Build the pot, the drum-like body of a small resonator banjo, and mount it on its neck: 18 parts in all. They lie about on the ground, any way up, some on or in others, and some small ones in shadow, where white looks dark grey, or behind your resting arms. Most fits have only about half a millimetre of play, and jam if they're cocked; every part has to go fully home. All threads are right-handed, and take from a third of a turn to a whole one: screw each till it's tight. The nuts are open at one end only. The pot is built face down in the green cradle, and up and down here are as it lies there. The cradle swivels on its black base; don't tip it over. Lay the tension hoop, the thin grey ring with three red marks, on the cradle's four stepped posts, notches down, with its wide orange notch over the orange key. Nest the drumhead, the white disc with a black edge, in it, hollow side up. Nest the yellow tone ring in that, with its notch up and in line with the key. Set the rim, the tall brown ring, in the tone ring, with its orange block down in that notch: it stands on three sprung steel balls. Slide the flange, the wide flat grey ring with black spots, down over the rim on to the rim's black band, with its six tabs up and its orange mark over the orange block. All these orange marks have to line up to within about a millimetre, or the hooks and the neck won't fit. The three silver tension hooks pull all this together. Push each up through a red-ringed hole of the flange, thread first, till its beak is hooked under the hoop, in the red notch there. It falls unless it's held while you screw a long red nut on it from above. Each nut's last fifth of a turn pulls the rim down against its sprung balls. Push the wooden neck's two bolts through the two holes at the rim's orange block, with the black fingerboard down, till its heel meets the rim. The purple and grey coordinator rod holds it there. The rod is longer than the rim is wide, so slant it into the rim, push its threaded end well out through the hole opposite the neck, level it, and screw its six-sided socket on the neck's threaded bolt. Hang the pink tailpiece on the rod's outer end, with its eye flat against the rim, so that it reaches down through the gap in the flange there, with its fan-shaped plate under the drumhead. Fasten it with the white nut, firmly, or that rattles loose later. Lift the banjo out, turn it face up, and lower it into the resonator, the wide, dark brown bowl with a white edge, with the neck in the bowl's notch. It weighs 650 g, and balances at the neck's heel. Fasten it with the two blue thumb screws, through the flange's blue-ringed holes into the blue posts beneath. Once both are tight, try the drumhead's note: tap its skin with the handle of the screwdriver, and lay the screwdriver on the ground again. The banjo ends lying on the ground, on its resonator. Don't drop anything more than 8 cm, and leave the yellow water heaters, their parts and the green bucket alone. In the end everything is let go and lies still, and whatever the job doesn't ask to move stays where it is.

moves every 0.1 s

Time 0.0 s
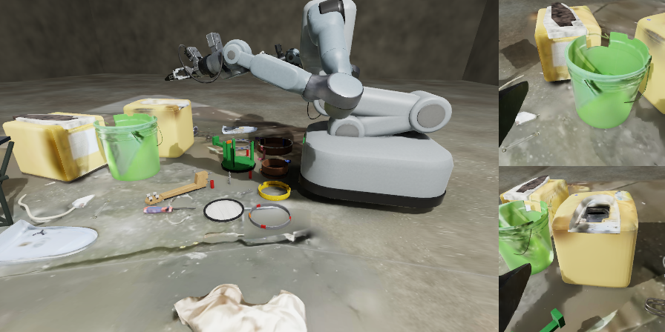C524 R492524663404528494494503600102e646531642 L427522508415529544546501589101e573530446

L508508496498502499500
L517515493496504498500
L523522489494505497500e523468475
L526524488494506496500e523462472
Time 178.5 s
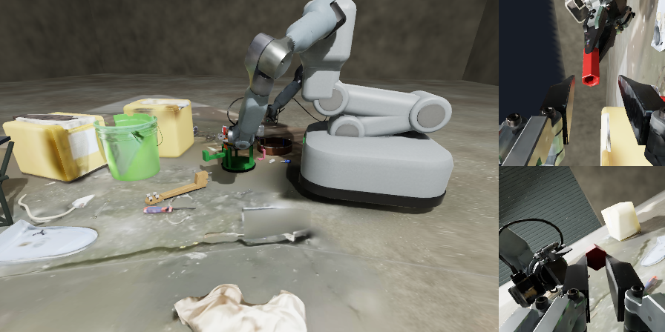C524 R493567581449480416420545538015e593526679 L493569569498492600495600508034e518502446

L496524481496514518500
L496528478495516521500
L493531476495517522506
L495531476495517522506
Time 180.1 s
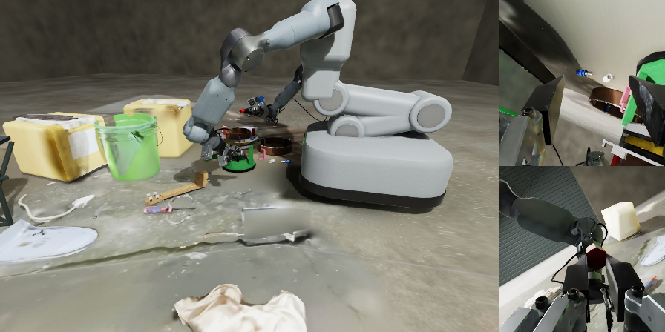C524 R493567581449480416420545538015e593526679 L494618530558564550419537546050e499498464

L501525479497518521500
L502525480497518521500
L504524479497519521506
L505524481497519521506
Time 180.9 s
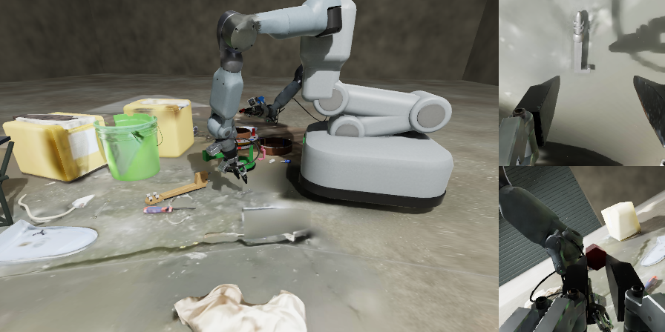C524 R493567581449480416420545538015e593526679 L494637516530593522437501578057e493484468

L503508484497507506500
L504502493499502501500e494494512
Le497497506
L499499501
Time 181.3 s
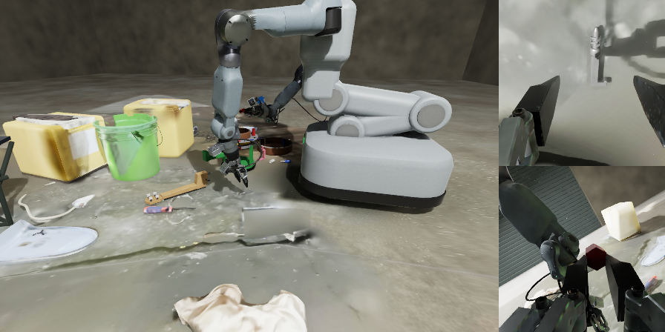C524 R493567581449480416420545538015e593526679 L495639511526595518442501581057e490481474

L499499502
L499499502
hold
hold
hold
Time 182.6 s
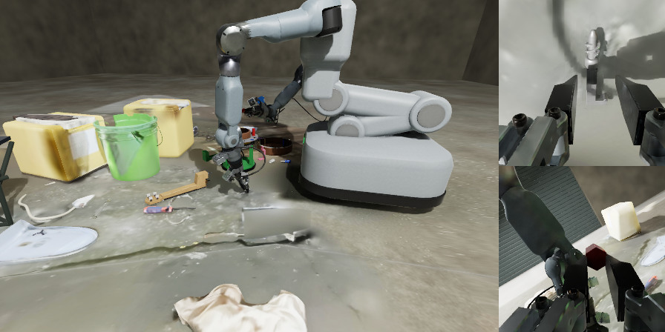C524 R493567581449480416420545538015e593526679 L498650515526595519442500581030e487489487

L500504496499501500470
L498501494499500501470
L498500498499500501480
L499500499499500500493
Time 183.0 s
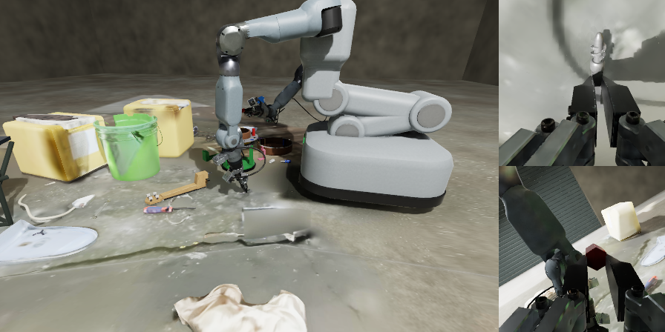C524 R493567581449480416420545538015e593526679 L498651514525595517442500582007e486489490

L500500499500500500493
L499500500500500500493
L499496499
L500491499
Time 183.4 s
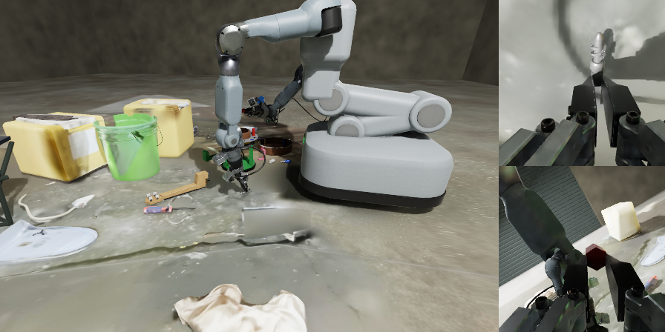C524 R493567581449480416420545538015e593526679 L498650514525595517442500582007e485488491

L500488499e494486515
L500487498e494484520
L500492497
L500497497
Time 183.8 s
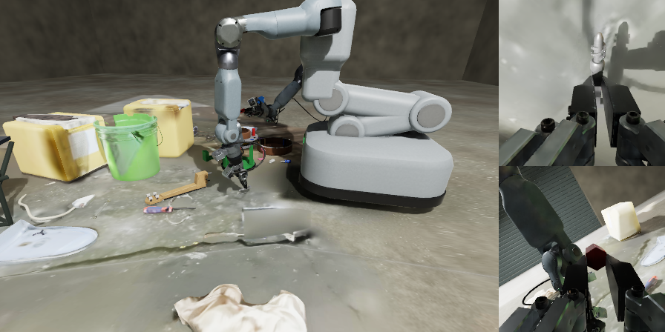C524 R493567581449480416420545538015e593526679 L498646514525595517442500582007e484483495

hold
hold
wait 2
L493496502503490501493
L487492505505480501493
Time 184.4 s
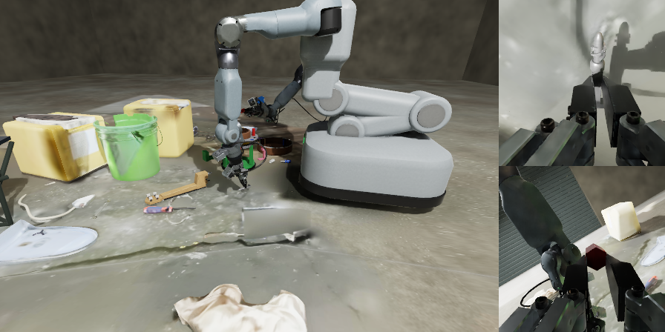C524 R493567581449480416420545538015e593526679 L496645515523595522435498576007e485483491

L480488505508470502493
L476486511510464502493
L476486509511462501493e514497457
L476486511512462501493
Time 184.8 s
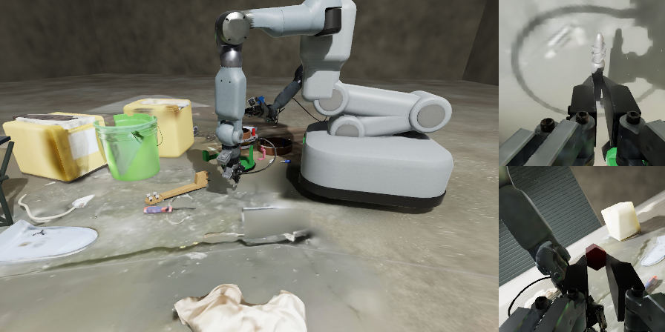C524 R493567581449480416420545538016e593526679 L485639518503591542406488533007e489481475

L479488510513462499493
L481490510515463497493
L481492510517464495493
L481492509517464494493
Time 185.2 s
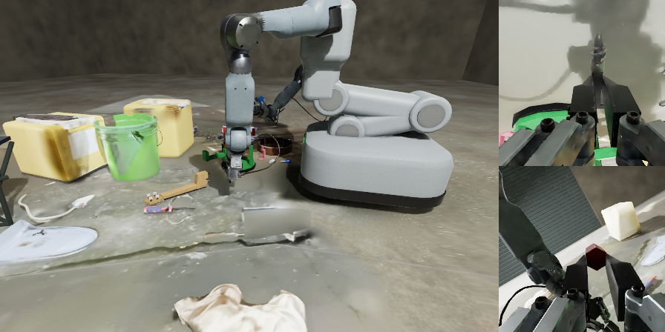C524 R493567581449480416420545538016e593526679 L476635522480580556403492477007e498486461

L485494508518466491493e527522469
L489495511520468488493e529525471
L490496510522470485493
L491496511523471485493
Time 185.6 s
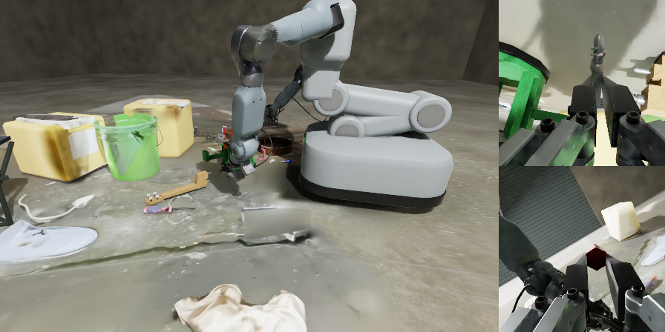C524 R493567581449480416420545538016e593526679 L472632527465567566425522438007e508495452

L491497509523473484493
L496497509524475483493e528529486
L494495508526477483493e530530488
L495495507528477482493
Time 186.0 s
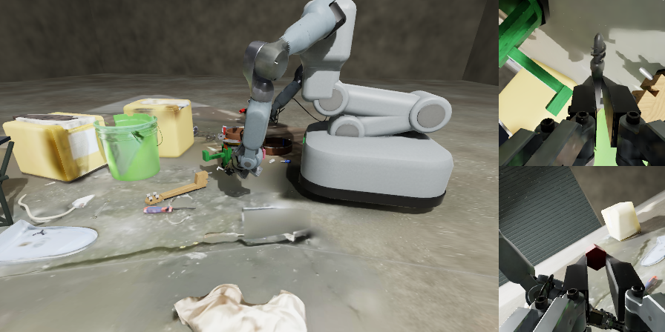C524 R493567581449480416420545538016e593526679 L469630532455550574460563433007e517506449

L495496507528478483493
L497495509528480483493
L497496506529480484493
L494495503529479485493
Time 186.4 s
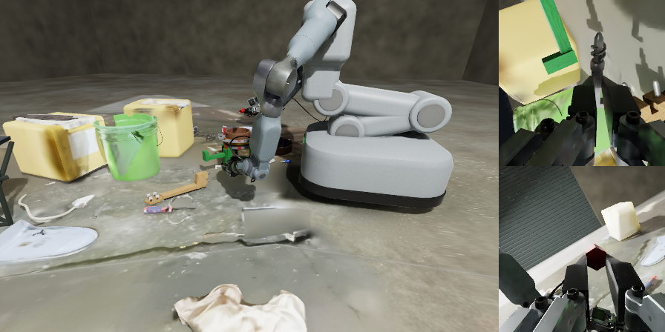C524 R493567581449480416420545538016e593526679 L467626535442530576496592461007e525518451

L495496499530478486493
L493495496530477488493e530535512
L493497494529477489493e531534514
L492496493530476489493
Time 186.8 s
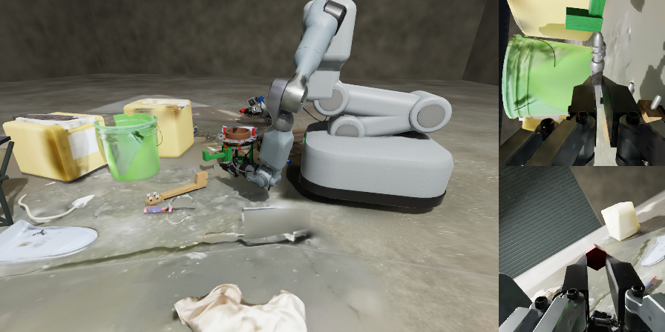C524 R493567581449480416420545538016e593526679 L464623535422510562519598507007e535531456

L492496492530475490493
L494497492530475490493
L495499488529474491493
L495501484527473492493
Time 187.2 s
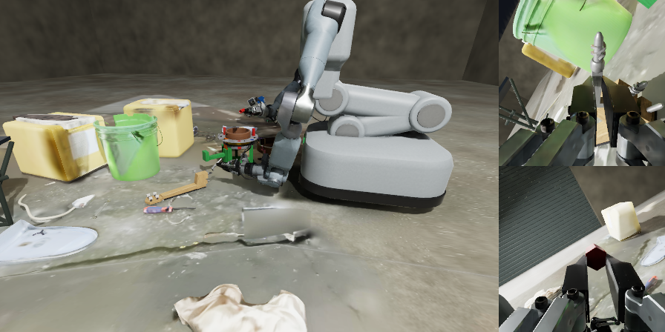C524 R493567581449480416420545538016e593526679 L461622532407501536520584550007e544541464

L496503482527472493493e534523523
L496503482527471493493e535522524
L497507479528470492493
L497507481528471493493
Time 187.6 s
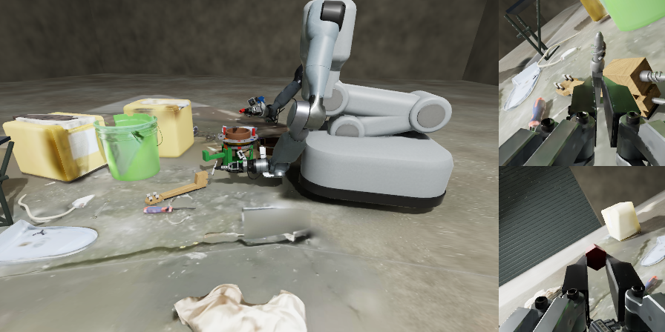C524 R493567581449480416420545538016e593526679 L459624524401507492497552586007e556550476

L498509485528472494493
L500512487529472495493e525514533
L500519491530474496493e524513536
L500526491532475496493
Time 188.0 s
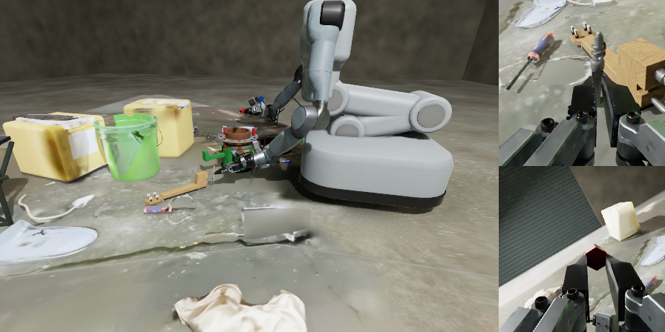C524 R493567581449480416420545538016e593526679 L459631521411525463465512593007e562555489

L498530491522483498493
L498530493513490500493
L500526492505495500493
L501518493
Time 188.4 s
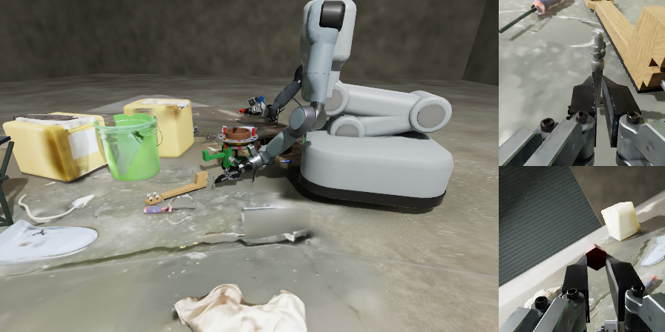C524 R493567581449480416420545538016e593526679 L458641519416532457453496588007e562556497

L500509495
L500504497
L500501498
hold
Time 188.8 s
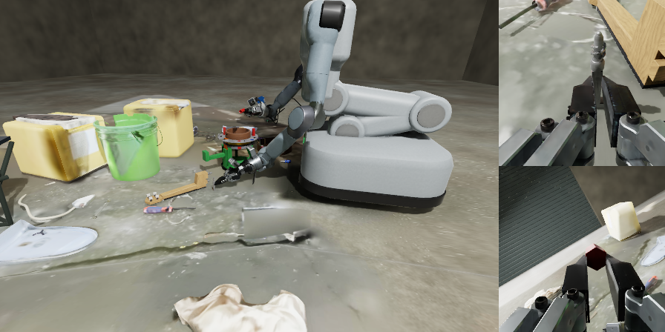C524 R493567581449480416420545538016e593526679 L458643519416532457453497588007e561557499

L500500498
L500500498
L500500498
L500500498
L500500498
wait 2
L501500499499500500523
L501500499499500500523
L500501500500500500519
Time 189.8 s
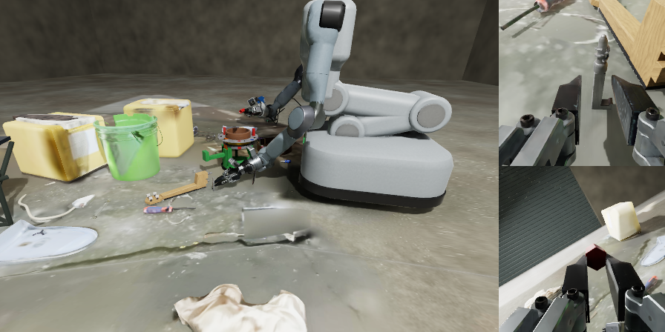C524 R493567581449480416420545538016e593526679 L459643518416532456453497588026e561557499

L500501500500500500506
hold
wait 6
L511496506
L523491511500501500500
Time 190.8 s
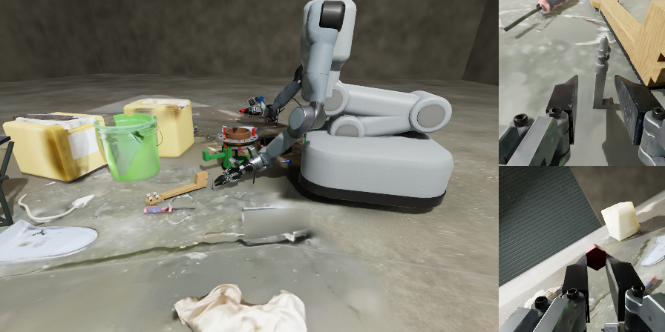C524 R493567581449480416420545538016e593526679 L461641519416531456452497588029e562556496

L523493510500514498500
L516496502499526497500
L508499489498531497509
L502500492499533497509e510475434
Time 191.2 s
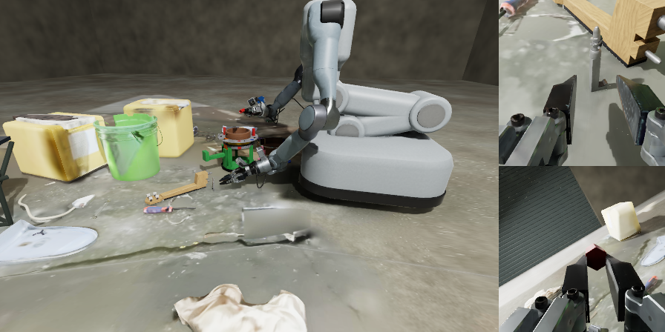C524 R493567581449480416420545538016e593526679 L465641520408534482481499598031e568552478

L498499492499533498511e504472442
L499500485498531498507
L498501485497532498508
L497501487498533497506
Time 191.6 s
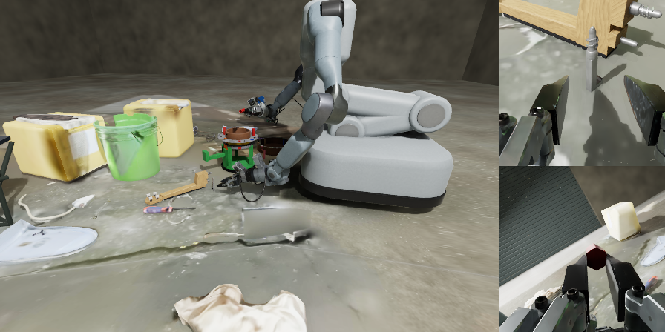C524 R493567581449480416420545538016e593526679 L465641518413538532535500594044e565539455

L496501485498533497508e482477475
L495501483497532498506e481485486
L493502480497531499508
L491502479497531499506
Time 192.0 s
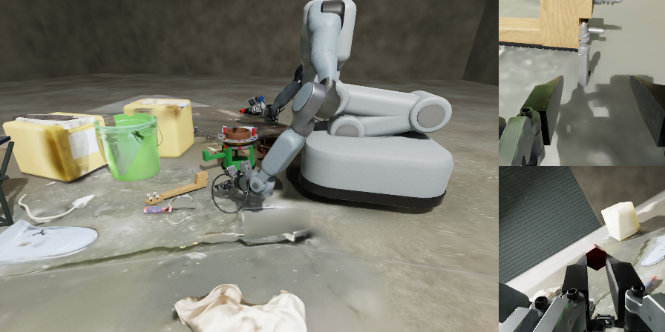C524 R493567581449480416420545538016e593526679 L465641515440541569575499566053e555533450

L490503479496528499507
L491503481496524499505
L493503488498512499500e480509519
L493503491e496506509
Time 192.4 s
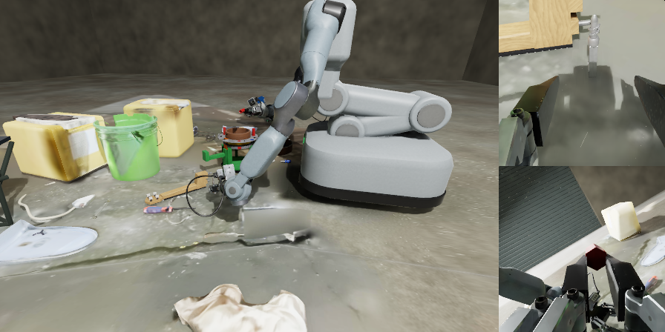C524 R493567581449480416420545538016e593526679 L463641510461543581590500543059e543535456

L499502497
L501501499
hold
hold
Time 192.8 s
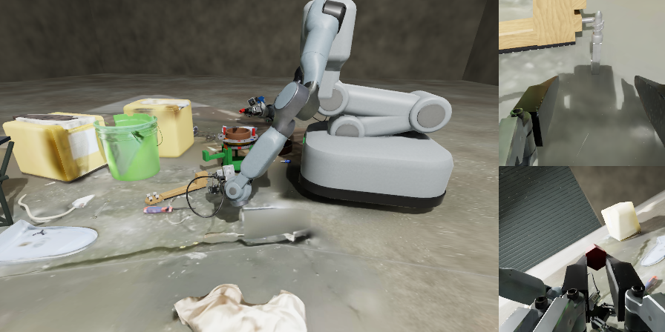C524 R493567581449480416420545538016e593526679 L463642509460544581590500544059e544535456

L497506509500502500470
L493511519500503500470
L490511522500501500479
L491510516499500500494
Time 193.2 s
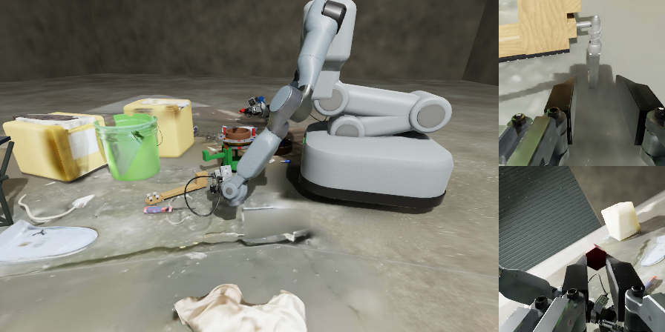C524 R493567581449480416420545538016e593526679 L460645516462543582591500542030e539539464

L494509510
L494507511
L496504506500500500470
L499502501500500500470e501504506
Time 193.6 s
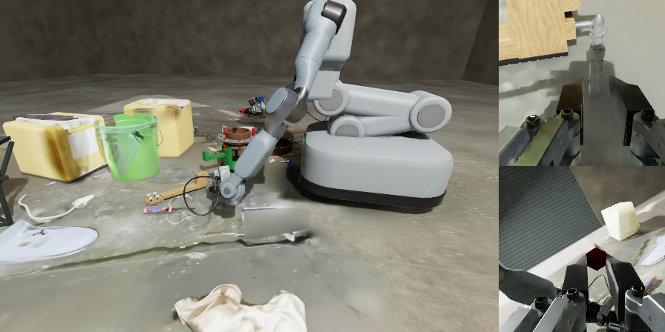C524 R493567581449480416420545538016e593526679 L459647520463544582591500541013e537540468

L500501497500500500480
L499500498500499500493
L500500499500500500493
L501500500500500500493
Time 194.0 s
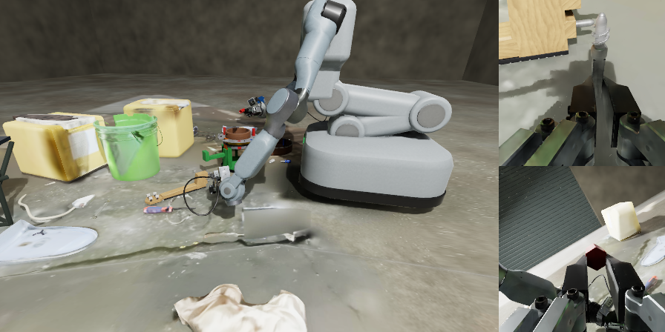C524 R493567581449480416420545538016e593526679 L459647520463544582591500541007e538541468

L500494499
L500488500
L502482500
L502479503
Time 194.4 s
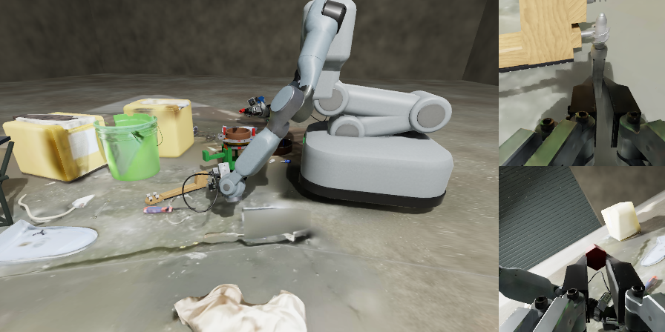C524 R493567581449480416420545538016e593526679 L458643518462544581591500542007e541538461

L502475504
L502473504
L502482504e512495487
L502493503e508501498
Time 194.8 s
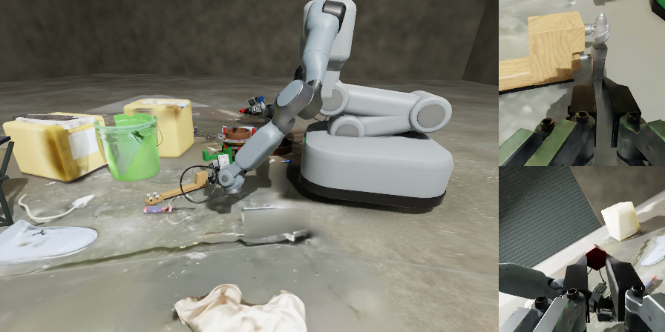C524 R493567581449480416420545538016e593526679 L458635519463544582591500542007e545534454

L501499502
hold
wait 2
R493500500505493505490 L509496511500502500493
R486501500511486510490 L518493521499505500493
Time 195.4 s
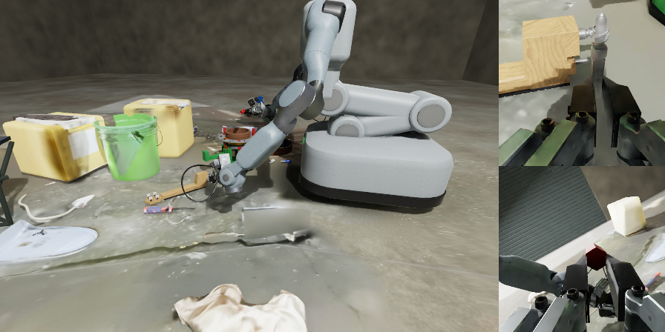C524 R493568581456482412415540534016e589526679 L460634521464544582591500541007e547533453

R474500502516482515490 L528488534499508500493
R472501502519479516490 L533486540500509500493
R470502503519478517490 L537484545500509499493
R469501504519479517490e440494487 L537485544499509499493
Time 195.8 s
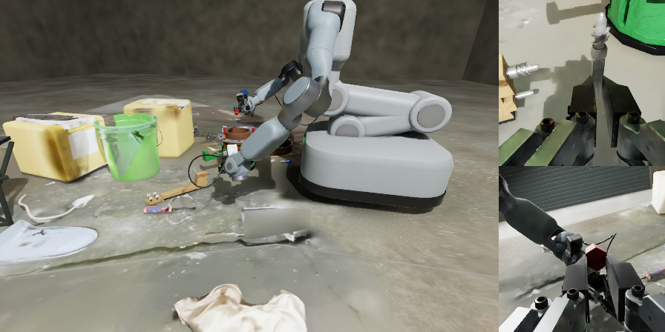C524 R485568581484497401403516516016e572525677 L470631534472546584595500532007e550531449

R469502503519479516490 L536483544500510500493e511498495
R469500503519478516490 L536483544500510500493e510501498
R469499503519478517490 L532484543500508500493
R470501503518479517490 L530483543500508500493
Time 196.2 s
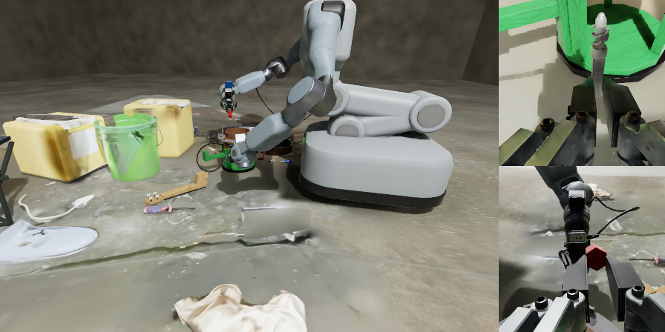C524 R474570581517527405403490480016e545518668 L485624553484548586598501518007e553530448

R474502502517480515490 L521488537500506500493
R479503501517481514490e443446482 L511491532501503500493
R490509502520479515490 L502495518
R497513500521478515490 L500497508
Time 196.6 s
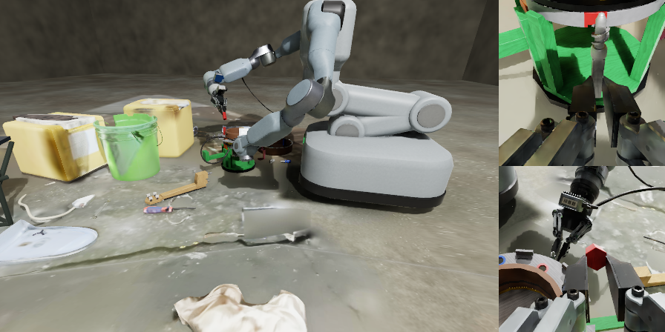C524 R468573582533554423416479450016e525502660 L489622563487547587599500515007e553532449

R506514494519477515490
R513514490518477516490
R517515488518476516490e485469493
R519514487518476516490e484468490
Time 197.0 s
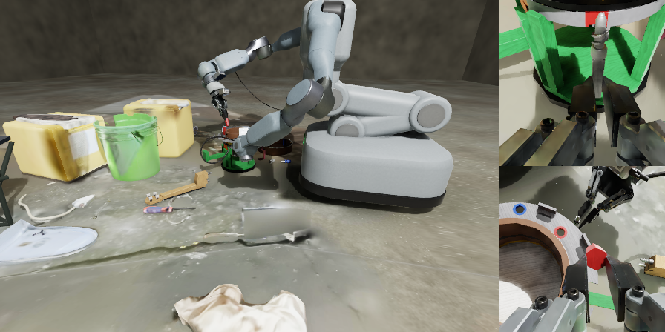C524 R471580580538577448438479425016e519494656 L489622563487547587599500515007e553532449

R519515489519475516490
R520515489519476515490
R518513488517478513490
R516511489515480512490
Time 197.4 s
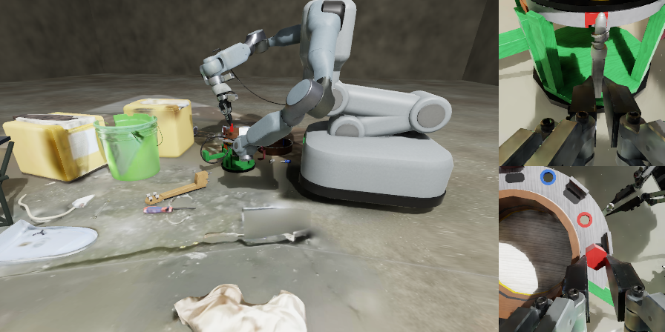C524 R477586576530594482469492405015e514485650 L489622563487547587599500514007e553532449

R510507494508489507490e491486487
R506501495502496502490e496490494
R499500503
hold
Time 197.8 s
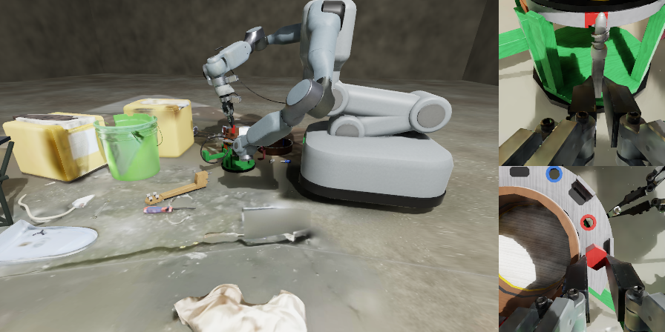C524 R479588575525596491479497402016e512482647 L489622563487547587599500514007e553532450

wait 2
L500500508
L499501515
L499499519500500499493
L498500515
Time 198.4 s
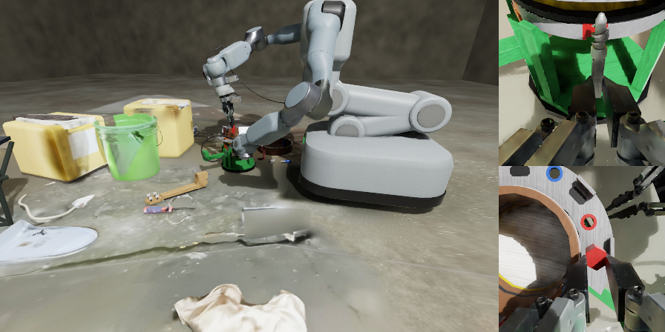C524 R479588575525596492479497402016e512482647 L488622569487548587599500515007e552534452

L498499512
L499500507
L499499505
L499499505
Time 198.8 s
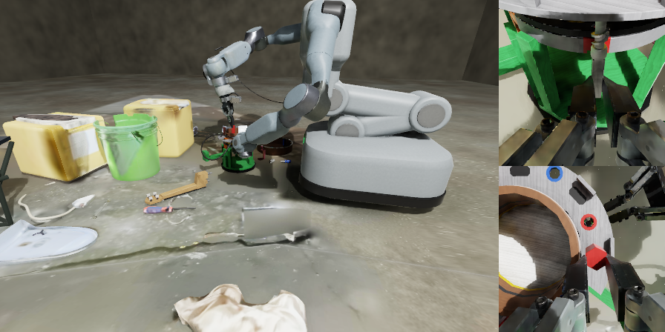C524 R479588575525596492479497402016e512482647 L488622571487548587599499515007e551535453

L499497507
L499498506
L499496504
L500495501
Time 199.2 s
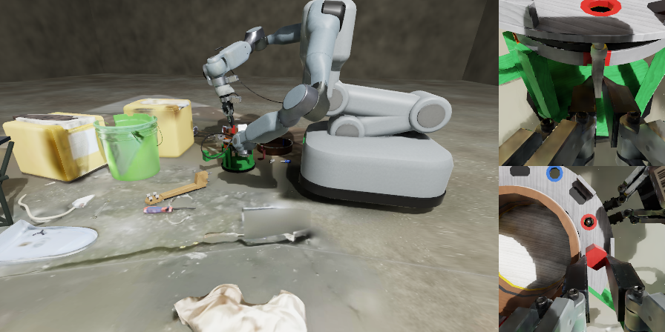C524 R479588575525597492479497402016e512482647 L488620574488548587599499514007e551536454

L500496500
L500498500
hold
hold
L499498499
